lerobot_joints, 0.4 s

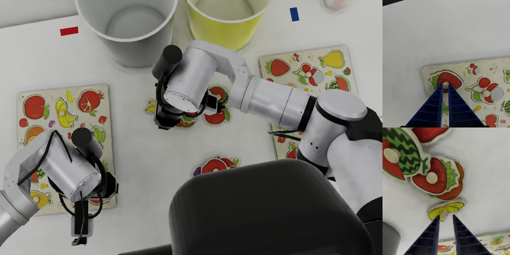R joints -59 -16 56 -68 -55 68 71, 385 54 22, 4 22 -97, -96 28 3, 25. L joints -26 55 -45 -116 53 87 -134, 228 226 25, -15 2 -99, 21 98 -1, 11. Camera 104 31 1112, 21 -4 -98, -20 -98 0
{"right_j1.pos": -59.3, "right_j2.pos": -15.9, "right_j3.pos": 55.9, "right_j4.pos": -67.5, "right_j5.pos": -55.0, "right_j6.pos": 68.4, "right_j7.pos": 71.3, "right_grip.pos": 24, "left_j1.pos": -25.8, "left_j2.pos": 55.2, "left_j3.pos": -45.4, "left_j4.pos": -116.4, "left_j5.pos": 53.5, "left_j6.pos": 87.3, "left_j7.pos": -133.6, "left_grip.pos": 11}

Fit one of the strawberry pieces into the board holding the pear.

{"right_j1.pos": -59.3, "right_j2.pos": -16.0, "right_j3.pos": 56.2, "right_j4.pos": -67.3, "right_j5.pos": -55.1, "right_j6.pos": 68.2, "right_j7.pos": 71.2, "right_grip.pos": 20, "left_j1.pos": -25.7, "left_j2.pos": 55.1, "left_j3.pos": -45.6, "left_j4.pos": -116.3, "left_j5.pos": 53.4, "left_j6.pos": 87.2, "left_j7.pos": -133.5, "left_grip.pos": 0}
